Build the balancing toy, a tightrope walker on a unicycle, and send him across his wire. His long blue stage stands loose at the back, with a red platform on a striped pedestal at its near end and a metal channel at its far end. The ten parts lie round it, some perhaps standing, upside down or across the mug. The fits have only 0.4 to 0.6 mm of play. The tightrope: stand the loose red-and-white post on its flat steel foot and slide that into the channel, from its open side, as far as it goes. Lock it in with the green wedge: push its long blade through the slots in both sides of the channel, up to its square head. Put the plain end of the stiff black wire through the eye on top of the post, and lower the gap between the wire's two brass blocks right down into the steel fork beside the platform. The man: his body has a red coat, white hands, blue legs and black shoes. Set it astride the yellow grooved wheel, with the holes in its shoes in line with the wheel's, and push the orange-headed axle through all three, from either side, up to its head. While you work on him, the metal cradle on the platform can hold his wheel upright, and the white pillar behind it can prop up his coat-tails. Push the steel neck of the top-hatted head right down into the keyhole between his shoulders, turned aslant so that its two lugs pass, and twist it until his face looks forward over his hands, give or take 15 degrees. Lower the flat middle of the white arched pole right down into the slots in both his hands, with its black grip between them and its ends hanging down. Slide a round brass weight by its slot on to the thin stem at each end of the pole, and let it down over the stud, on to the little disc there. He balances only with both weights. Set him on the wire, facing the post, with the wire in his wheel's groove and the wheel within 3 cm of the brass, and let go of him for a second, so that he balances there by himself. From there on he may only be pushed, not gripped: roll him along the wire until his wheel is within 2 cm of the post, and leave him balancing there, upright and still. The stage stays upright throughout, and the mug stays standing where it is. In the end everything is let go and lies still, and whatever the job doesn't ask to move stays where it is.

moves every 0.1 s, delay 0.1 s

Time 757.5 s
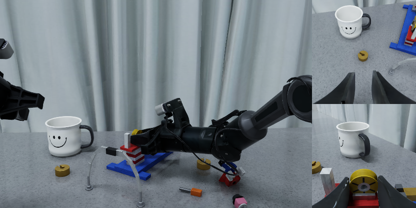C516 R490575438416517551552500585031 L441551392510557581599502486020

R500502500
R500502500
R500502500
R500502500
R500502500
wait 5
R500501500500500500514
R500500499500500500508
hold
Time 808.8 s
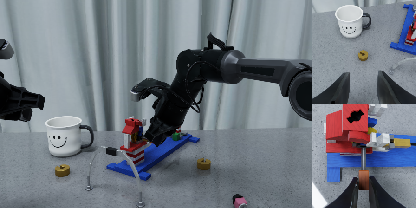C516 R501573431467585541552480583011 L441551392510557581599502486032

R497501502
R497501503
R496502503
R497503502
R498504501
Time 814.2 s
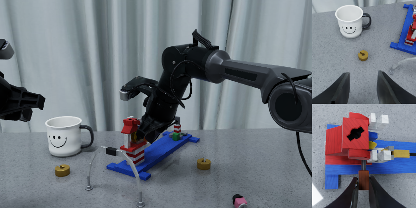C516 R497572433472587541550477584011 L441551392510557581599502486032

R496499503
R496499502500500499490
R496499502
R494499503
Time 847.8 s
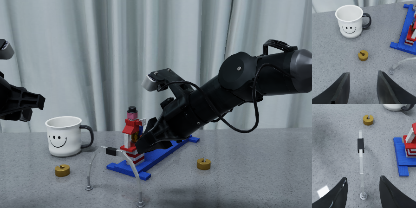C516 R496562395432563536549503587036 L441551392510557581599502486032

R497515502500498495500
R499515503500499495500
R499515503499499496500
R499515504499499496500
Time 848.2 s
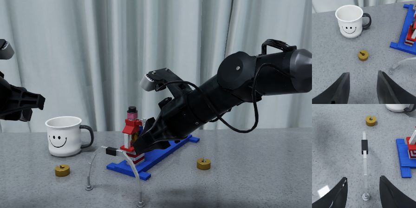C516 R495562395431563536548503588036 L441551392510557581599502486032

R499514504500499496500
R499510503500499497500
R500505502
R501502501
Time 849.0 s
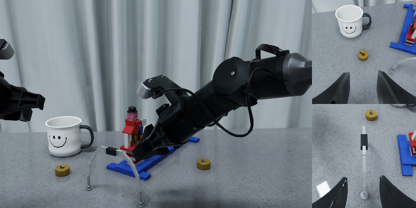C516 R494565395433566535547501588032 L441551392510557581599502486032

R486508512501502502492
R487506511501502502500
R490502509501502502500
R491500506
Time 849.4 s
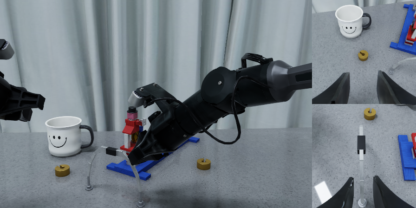C516 R491570398434566535548500588021 L441551392510557581599502486032

R492500504
R493501503500501502500
R493501503
R493501503499500501500
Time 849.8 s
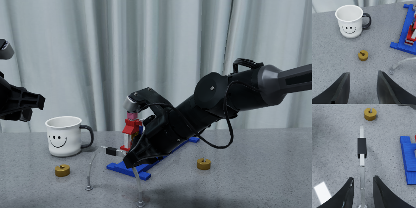C516 R488572399434567536548500588021 L441551392510557581599502486032

R494499503
R496496502
R498495500
R499495499
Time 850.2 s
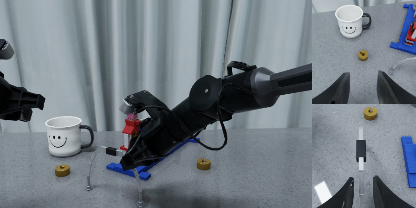C516 R487573400435567535548501588021 L441551392510557581599502486032

R499495499
R499495499
R499496499
R500497499
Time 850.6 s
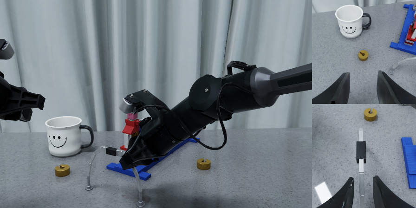C516 R487573400434567535548501588021 L441551392510557581599502486032

R500497499
R500497499
R500498499
R500498499
R501498499
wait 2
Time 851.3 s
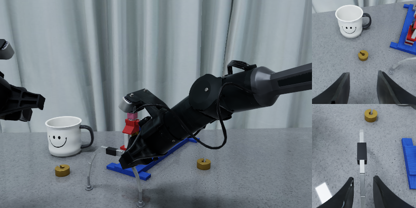C516 R487572400434566535548501588021 L441551392510557581599502486032

hold
hold
hold
R500501500500500500479
R500501500500500500479
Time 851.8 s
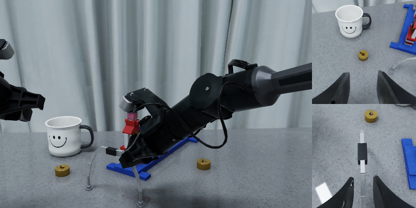C516 R487572400434566535548501588014 L441551392510557581599502486032

R500501500500500500494
hold
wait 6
R502490497499500499496
R503478495498500497496
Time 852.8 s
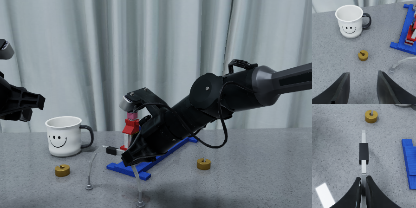C516 R487572400434566535548502588005 L441551392510557581599502486032

R505460497499499500496
R506445500503498502496
R510437505506497504496
R515435510507497505496
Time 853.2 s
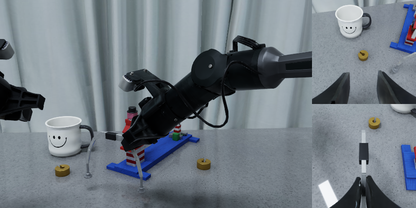C516 R487561399433567533545502589005 L441551392510557581599502486032

R521442525507496503496
R523450536505496501496
R520474553503500500496
R516498565500505499496
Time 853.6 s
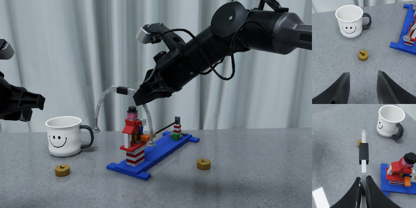C516 R493541408429561535542496591005 L441551392510557581599502486032

R512521566497507499496
R511531562496508499496
R508533549496506500496
R505531539497505501496
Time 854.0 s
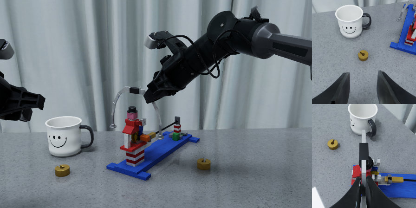C516 R497550430435565538549497587005 L441551392510557581599502486032

R503525522499503501496
R502519510500502502496
R501507503
R500498501501501503496
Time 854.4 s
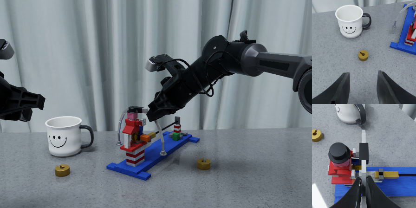C516 R498562436437568537551499586005 L441551392510557581599502486032

R501491501501501503496
R501490501501501503496
R501491501501501503496
R501491501501501503496
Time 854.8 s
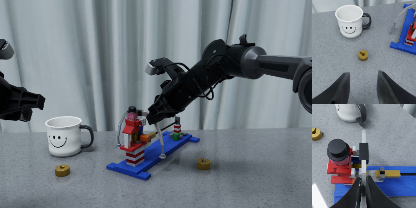C516 R498563437437568537551500586005 L441551392510557581599502486032

R501491501
R501493500
R501494499
R500495499
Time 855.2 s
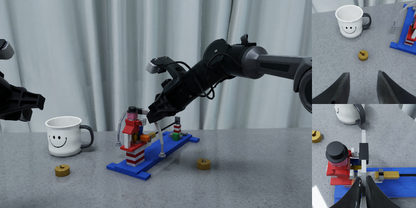C516 R498562437436567538551501586005 L441551392510557581599502486032

R500497499
hold
hold
hold
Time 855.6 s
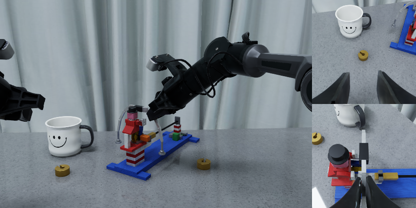C516 R498561437435566538551500586005 L441551392510557581599502486032

R499502499
R498503498
R497504497
R496504495
R496505494
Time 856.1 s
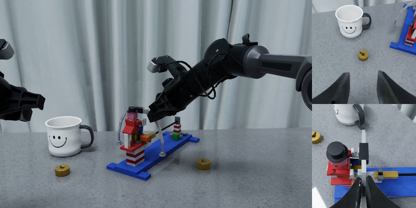C516 R498562437436566539552501585005 L441551392510557581599502486032

R496506493
R495504494
R495502496
R496500497
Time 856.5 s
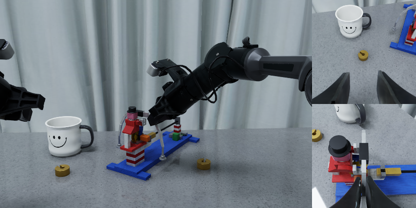C516 R498563435436566539553501585005 L441551392510557581599502486032

R497500497
R497500498
R497501498
R497501498
R498501499
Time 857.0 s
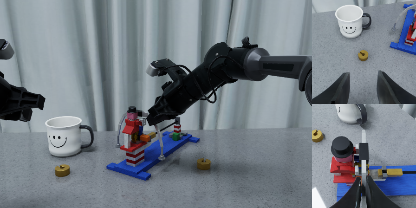C516 R498563435436566539552500585005 L441551392510557581599502486032

hold
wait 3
R499502499
R499502499
R499503499
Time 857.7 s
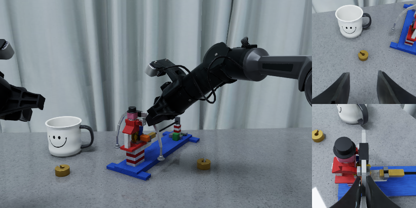C516 R497563435436566539552500585005 L441551392510557581599502486032

R499502500
R499502500
R500502500
R500503500
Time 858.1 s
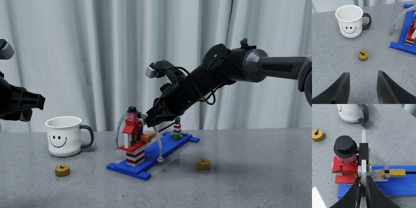C516 R497564434436566539552500585005 L441551392510557581599502486032

R500503500
R500503500
R500503500
R500503500
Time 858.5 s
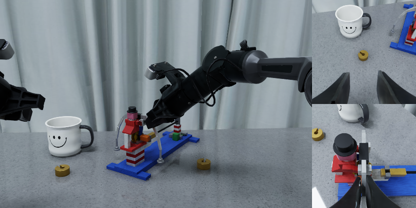C516 R497565434436566539552500586005 L441551392510557581599502486032

R500502500
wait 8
R500502500
R499502500
R499503501
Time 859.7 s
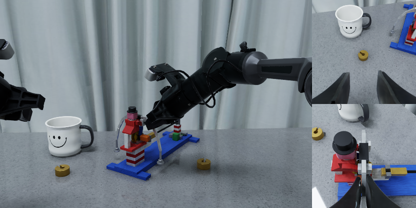C516 R497565434436566539552500585005 L441551392510557581599502486032

R499503501
R499505501
R499506501
R499506500
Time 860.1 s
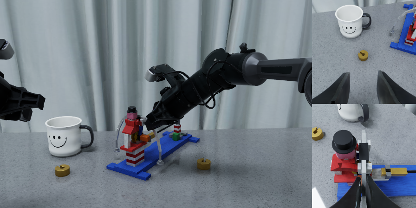C516 R497566435435566539552500585005 L441551392510557581599502486032

R499507500
R499506500
R500504500
R500503500
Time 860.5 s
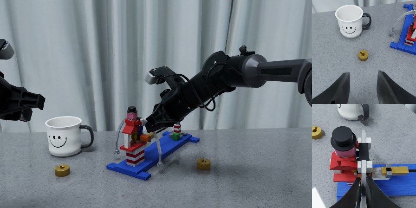C516 R497567434435566539552500585005 L441551392510557581599502486032

R499503500
R500503500
R500503500
R500502500
R500502500
R500502500
R500502500
R500502500
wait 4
R500501500500500500514
R500500500500500500509
R500500500500500500505
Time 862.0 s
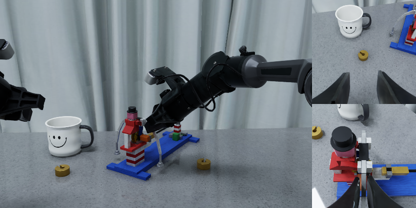C516 R497567435435566539552500585011 L441551392510557581599502486032

hold
R500498500
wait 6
R509492493499500499500 L511498519507503496507
R519485486498501499500 L522496539513506492507
R528477487498506499505 L518499554518501491512
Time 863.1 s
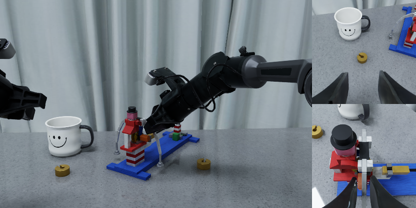C516 R497567434435566539552500586014 L443551395512554583599501485036

R536472493499511499505 L509504559519495491509
R540483503498518498516 L493511554517487493509
R541497509498522498514 L482516548516482496505
R541508512498524498520 L480527538511481499500
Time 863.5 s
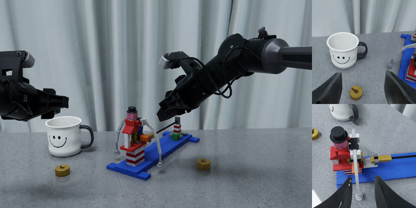C516 R507559431441567546562501579027 L446554415511538592599494490050

R542511516499526499515 L483534529508483502500
R543511517501526500514 L497548514499492504500
R543510517502526501508 L509558502491500504500
R542521511501523500500 L516560493486505505500
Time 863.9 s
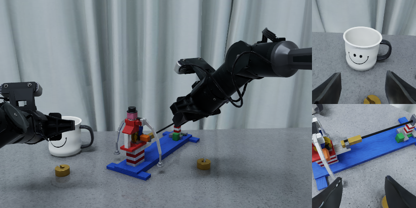C516 R521564434458570558583504556051 L442574425496538592600496506051

R541531506499521499500 L519558489485507505500
R534546495494513495500 L513534491492505505500
R526555487490506493500 L506512494497503503500
R516538491494501493500 L502496497502502502500
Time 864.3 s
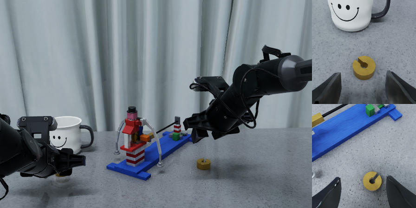C516 R530575432470575559591505540051 L446590422499552586600499502051

R510518499499500495500 L500492499503502502500
R506504505502500497500 L500492499503502502500
R505501507503500497500 L501492498503502502500
R505502506502500497500 L500493498502501502500
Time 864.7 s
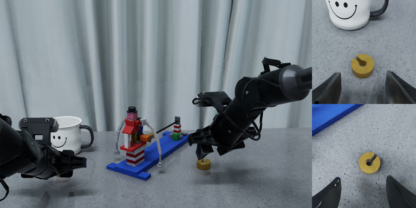C516 R532581429472578555592505539051 L446590422499552586600500501051

R505502506502500497500 L500493499
R505502505502499497500 L500495499
R503502504 L500497500
R502503502
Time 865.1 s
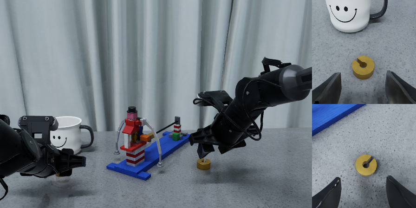C516 R533581430473578557592503539051 L446589422499550586600501501051

R500503501
R500502500
hold
hold
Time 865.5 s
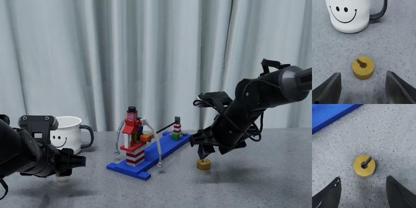C516 R533582430474578557592502540051 L446589422499550586600501501051

hold
L501504509501500499500
L502508516502501499500
L502510520
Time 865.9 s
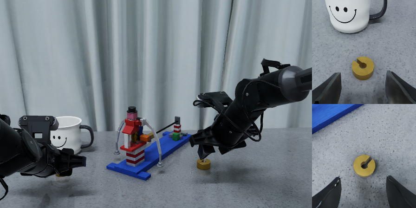C516 R533582430474578557592502540051 L447589422499550586600501500051

L500510519
L498508517
L497506514
L497504512
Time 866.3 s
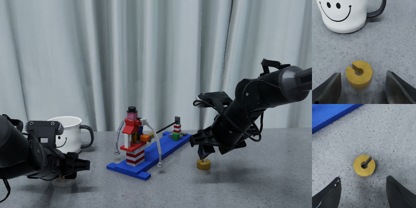C516 R533582430474578557592502540051 L448594427501550586600501499051

L496503511
L496502511501498500500
L497502511
L496502511
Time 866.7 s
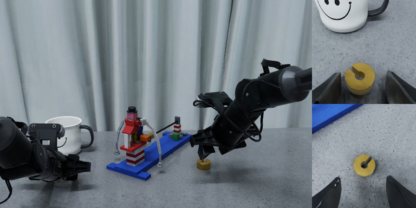C516 R533582430474578557592502540051 L447596430500551586600501499051

L496500508
L496498505
L496496504
L496496504
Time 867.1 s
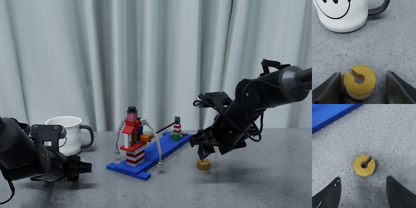C516 R533582430474578557592502540051 L447597431500551586600501499051

L496496504
L496496504
L497497503
L499498502
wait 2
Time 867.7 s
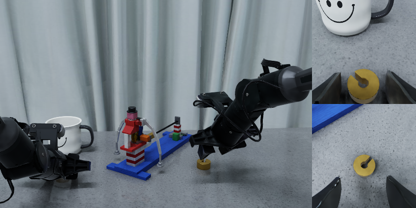C516 R533582430474578557592502540051 L446596432499550587600501501051

hold
hold
L500500500499500500471
L500500500499500500471
L500501500499500500484
